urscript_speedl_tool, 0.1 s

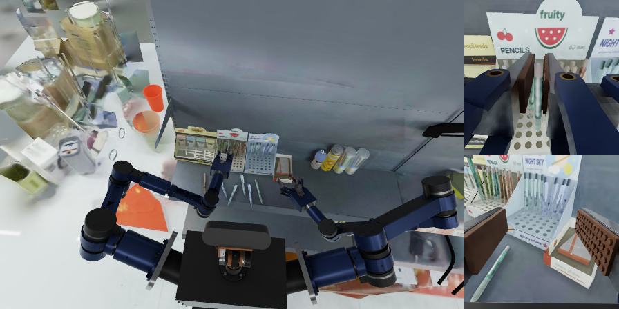R 271 1124 584, -42 26 87, 90 1 43, 59. L 0 1091 724, 19 31 93, 98 1 -21, 8. Camera 1272, 2 84 54, 100 -2 0

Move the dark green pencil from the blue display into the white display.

speedl(in_tool([0.000, 0.000, 0.000, 0.00, 0.00, 0.00]), a=5) # right
rq_move(52) # right
speedl(in_tool([-0.026, 0.013, 0.015, -0.11, -0.01, -0.01]), a=5) # left
rq_move(255) # left
